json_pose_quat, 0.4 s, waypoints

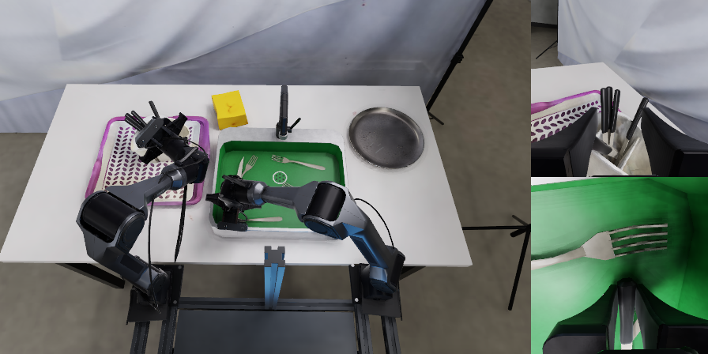R 234 94 24, 23 7 -97, 13 99 11, 16. L 384 311 239, 71 66 -24, 70 -66 27, 42. Camera -170 3 974, 47 -1 -88, -2 -100 0
{"right": {"position": [0.234, 0.094, 0.024], "rotation": [0.112, 0.071, 0.990, 0.045], "gripper": 0.016}, "left": {"position": [0.384, 0.311, 0.239], "rotation": [0.143, -0.686, -0.388, -0.598], "gripper": 0.042}}

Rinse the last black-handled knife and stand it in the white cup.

{"right": {"position": [0.233, 0.094, 0.036], "gripper": 0.000}, "left": {"position": [0.387, 0.312, 0.240], "rotation": [0.107, -0.701, -0.374, -0.598]}}
